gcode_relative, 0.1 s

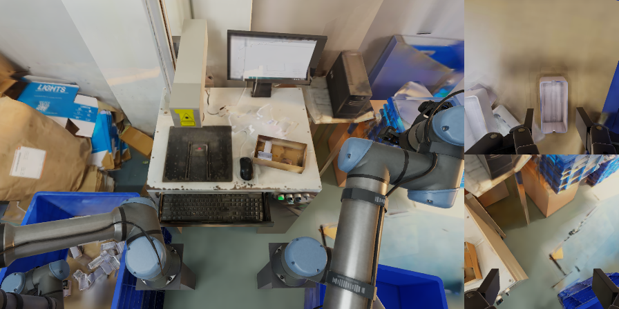R 269 -519 416, 39 -28 -88, -60 -80 -1, 88. L -56 764 -284, 0 0 -100, -23 97 0, 43. Camera -129 -2 1048, 51 -2 -86, -1 -100 2

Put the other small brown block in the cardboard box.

T2 G91 G1 X-0.1 Y0.5 Z6.5 A0.0 B0.0 C0.0 S43.3
